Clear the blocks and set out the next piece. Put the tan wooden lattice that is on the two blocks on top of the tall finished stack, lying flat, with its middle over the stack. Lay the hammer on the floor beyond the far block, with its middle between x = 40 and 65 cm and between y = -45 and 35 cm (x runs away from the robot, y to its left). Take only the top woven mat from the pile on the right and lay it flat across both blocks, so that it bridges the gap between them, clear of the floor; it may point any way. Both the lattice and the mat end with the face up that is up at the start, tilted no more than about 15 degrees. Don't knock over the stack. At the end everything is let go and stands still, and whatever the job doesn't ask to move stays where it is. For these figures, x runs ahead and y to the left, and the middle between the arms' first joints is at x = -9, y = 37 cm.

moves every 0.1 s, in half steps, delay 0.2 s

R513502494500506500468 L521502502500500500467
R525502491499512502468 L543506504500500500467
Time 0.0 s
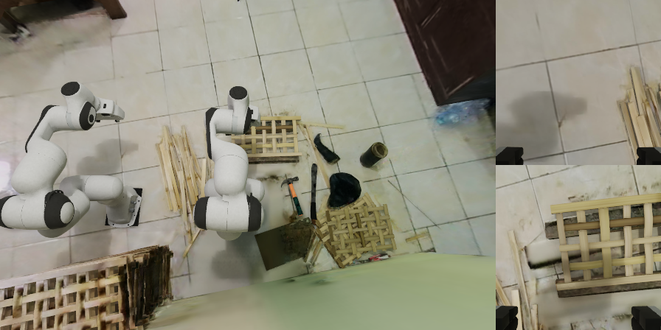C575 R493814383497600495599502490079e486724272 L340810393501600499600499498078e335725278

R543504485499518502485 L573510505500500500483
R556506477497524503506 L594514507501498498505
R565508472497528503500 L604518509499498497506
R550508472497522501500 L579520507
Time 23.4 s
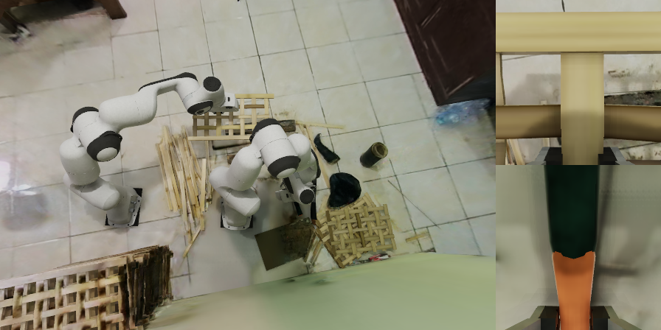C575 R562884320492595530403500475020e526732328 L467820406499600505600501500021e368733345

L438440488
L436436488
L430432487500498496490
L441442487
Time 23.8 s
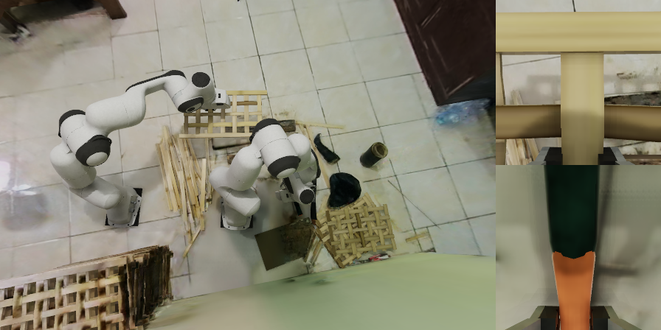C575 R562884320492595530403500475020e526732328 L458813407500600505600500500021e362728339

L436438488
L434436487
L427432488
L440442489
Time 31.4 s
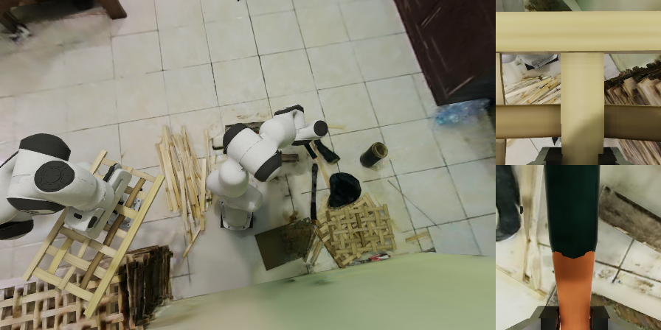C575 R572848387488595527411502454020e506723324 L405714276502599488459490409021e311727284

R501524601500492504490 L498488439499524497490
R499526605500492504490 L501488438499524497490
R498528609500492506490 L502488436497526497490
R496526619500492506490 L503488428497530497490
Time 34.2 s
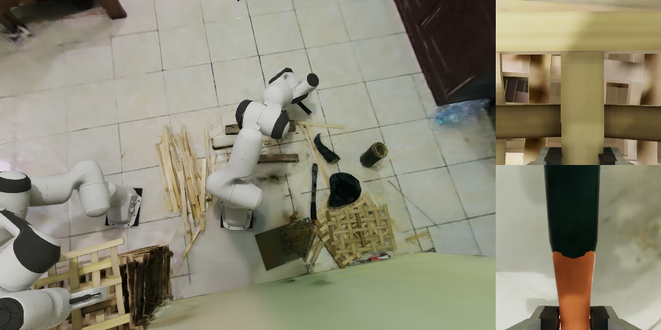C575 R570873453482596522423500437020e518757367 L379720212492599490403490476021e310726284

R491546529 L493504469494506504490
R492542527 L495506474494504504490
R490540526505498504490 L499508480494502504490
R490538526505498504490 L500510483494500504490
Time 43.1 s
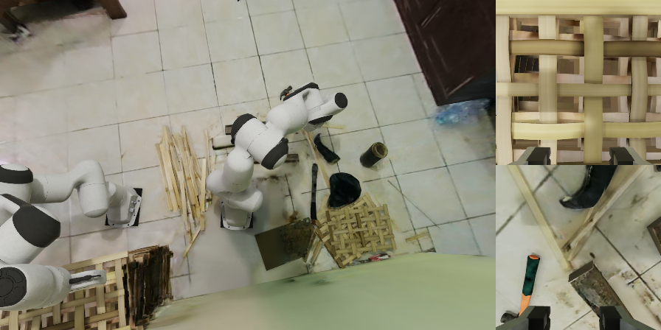C575 R586835401479596518445504416034e512727332 L380712224488598486403485481040e312724289

R517480412494486498500 L500496500
R519478409494486498500 L500496500
R519478404493484497500
R521476397493482497500
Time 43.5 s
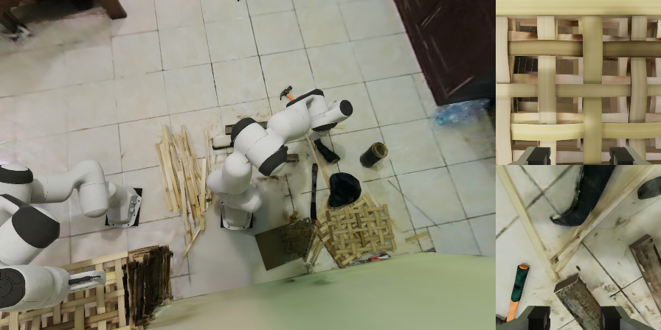C575 R590833390479596517451505413034e511725326 L380712224488598487403486481040e312724289

R517480412493486497500
R519480409493486497500
R520480405493486497500
R523480397492484499500
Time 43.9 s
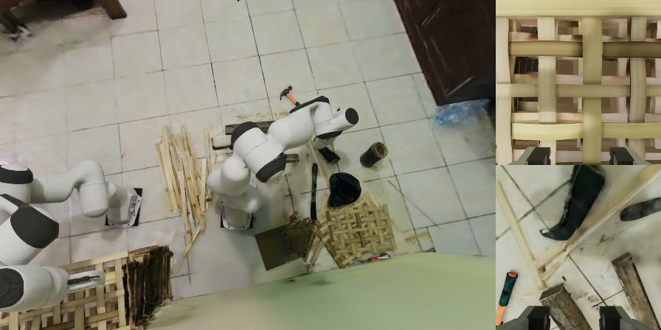C575 R593830378480597515457505410034e511723321 L380712224488598486403486480040e312724289

R519482413492486499500
R523484410492486499500
R526484407493484497500
R529484400493482497500
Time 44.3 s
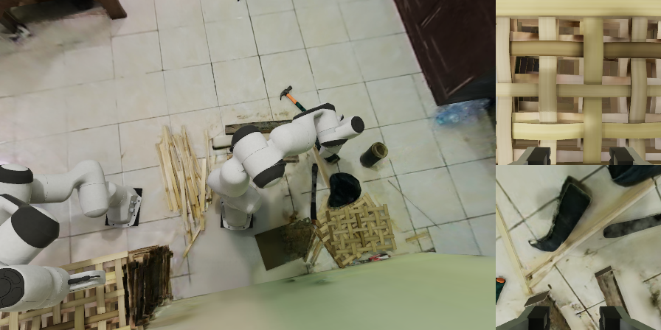C575 R597828368479597514462505408034e510722318 L380712224488598486403486480040e312724289

R524486413493486497500
R525486411492486499500
R528486408492486499500
R533486401490484498500
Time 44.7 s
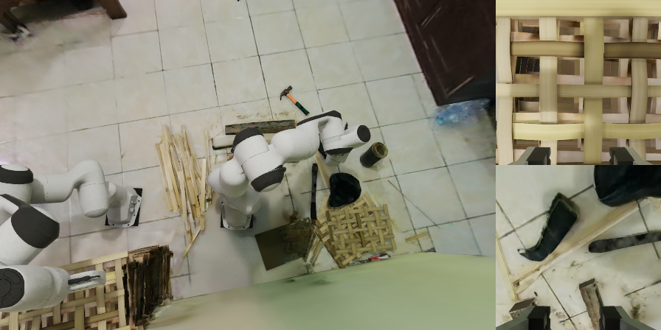C575 R601826357480597512468505405034e510722315 L380712224488598486403486480040e312724289

R529486415492486499500
R535486413492486499500
R540484410490484498500
R547486402490484498500
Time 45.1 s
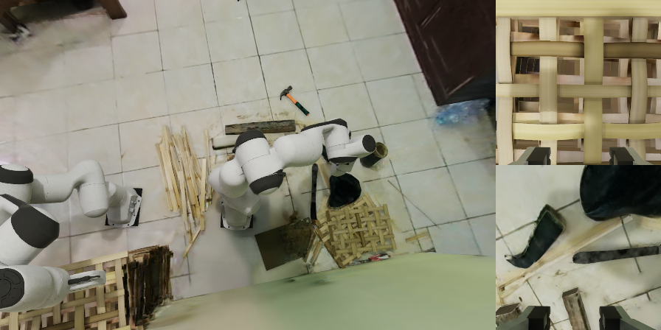C575 R605826344481597511475506403034e511722313 L380712224488598486403486480040e312724289

R541488417490486498500
R545494414487486499500
R550498412487486499500
R557502404487484501500
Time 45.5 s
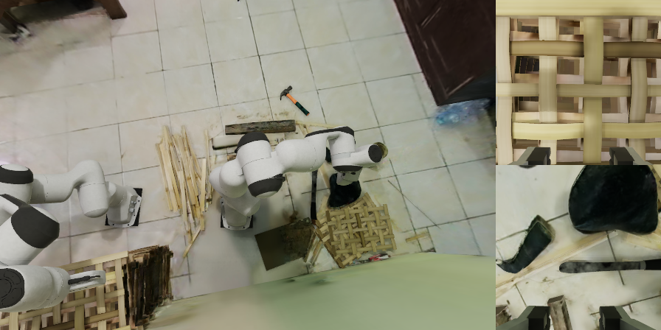C575 R610824333482598511481508402034e512722311 L380712224488598487403486480040e312724289

R553504415487486501500
R556508412484486502500
R559510411484486502500
R563512405484484502500
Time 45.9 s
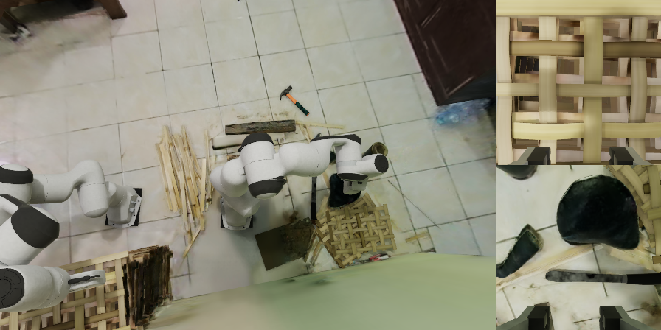C575 R615823323484598510488508401034e514723311 L380712224488598487403486480040e312724289

R554510418486486503500
R557510415486486503500
R558510413488486502500
R563510407488486502500
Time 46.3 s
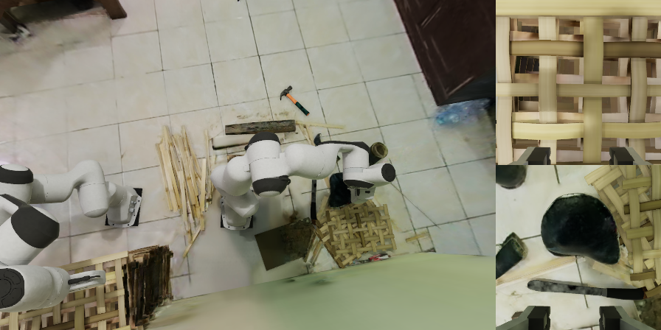C575 R621824313485599507494506400034e519724312 L380712224488598487403486480040e312724289

R555510421490488503500
R556510419491488505500
R559512420492488503500
R564512414492488503500
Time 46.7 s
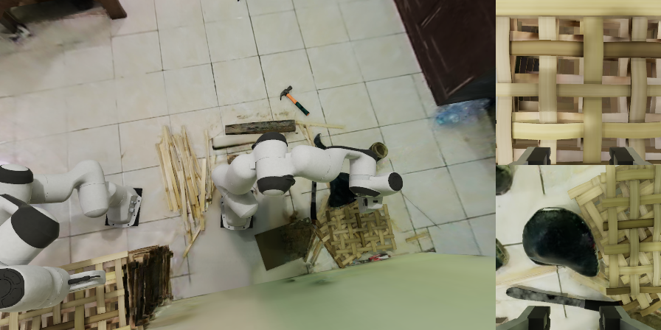C575 R627824302486599504501504400034e524727313 L380712224488598487403486480040e312724289

R555512425494490504500
R556514423494490504500
R559516420494488504500
R564518414494486504500
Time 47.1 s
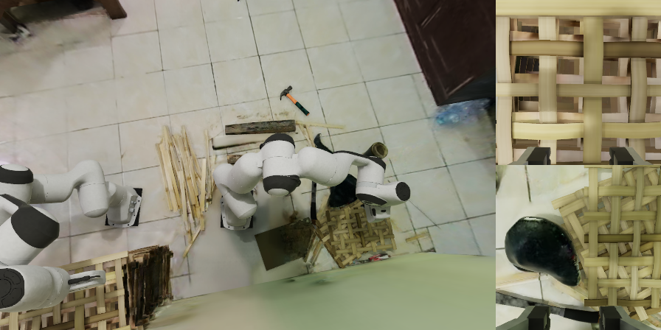C575 R634825290487599502508503400034e531731313 L380712224488598487403486480040e312724289

R555518427494490504500
R553530431494492504500
R550538438496494505500
R548542444496496505500
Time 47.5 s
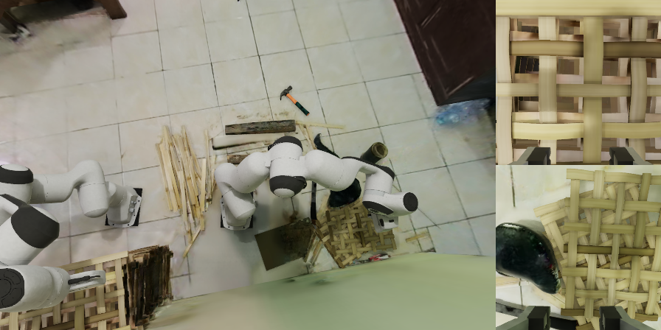C575 R640826280488599500514501401034e537735312 L380712224488598487403486480040e312724289

R544542449496496505500
R539538455496498505500
R532528468496498505500
R527524474
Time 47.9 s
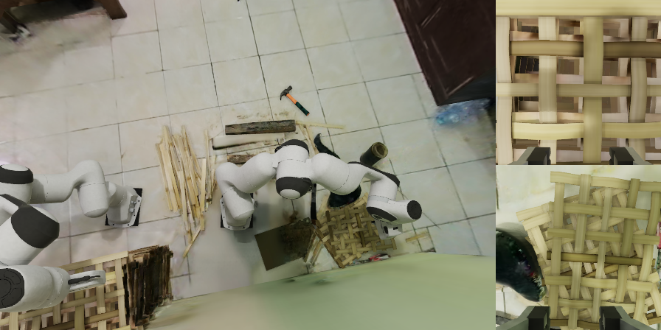C575 R644830274488599499516501401034e542739311 L380712224488598487403486480040e312724289

R524522477
R521522478
R520524476
R520526476
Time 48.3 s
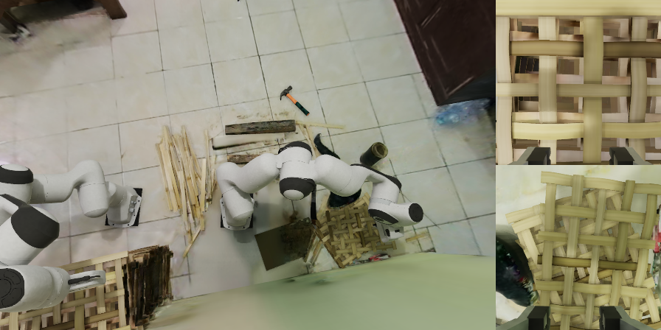C575 R646833271488599498517500401034e545742311 L380712224488598487403486480040e312724289

R520526476
R521526478
R521522480
R519518484
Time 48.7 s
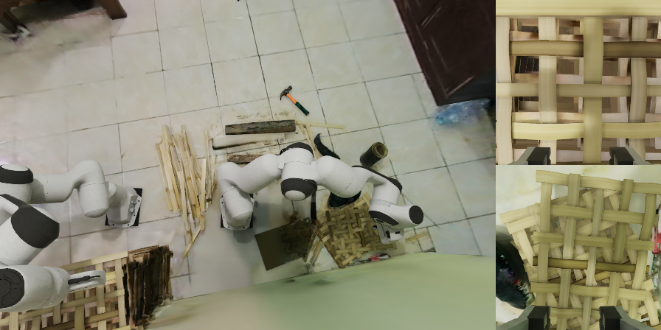C575 R647835269488599498517500401034e547743310 L380712224488598487403486480040e312724289

R517514485
R514512486
R513510488
R511510489
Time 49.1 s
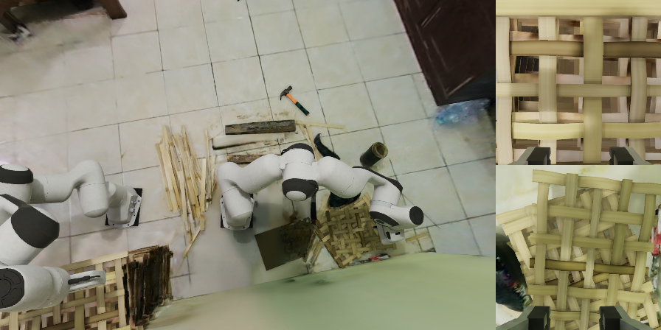C575 R648836269488599498517500401034e548745310 L380712224488598487403486480040e312724289

R507508492
R504504495
hold
hold
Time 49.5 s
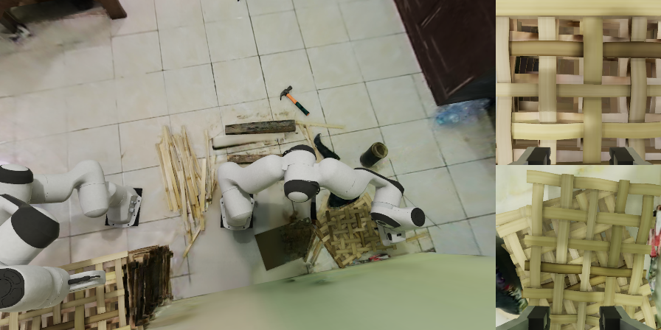C575 R649837267486599497517500401034e550746309 L380712224488598487403486480040e312724289

R497496503
R497496503
R496496500
R496498500
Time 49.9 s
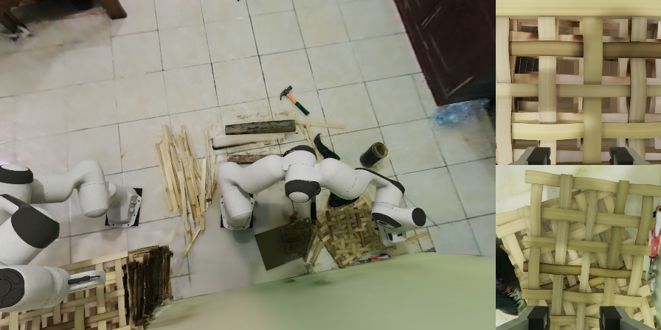C575 R649837267486599497517500401034e550747309 L380712224488598487403486480040e313724289

R495498502
R495498502
R495498502
R495498502
R496498500
R495498502
R495498502
R495498502
R495498502
R496498500
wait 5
